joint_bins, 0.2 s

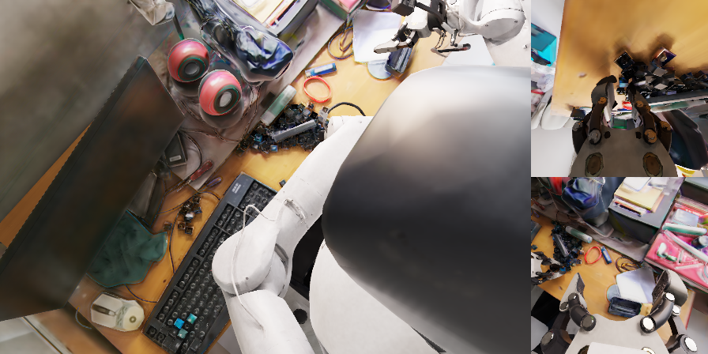R joints -130 -69 149 -121 -31 -50 48, 256 -455 167, 77 29 -57, 36 -93 1, 120. L joints 32 -112 9 -71 -147 -41 67, 202 -235 19, 14 -20 -97, 82 57 0, 20. Camera 202 71 1008, 8 -13 -99, -83 -55 0

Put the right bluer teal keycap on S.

128 128 128 128 128 128 128 255 129 127 128 129 129 128 127 40
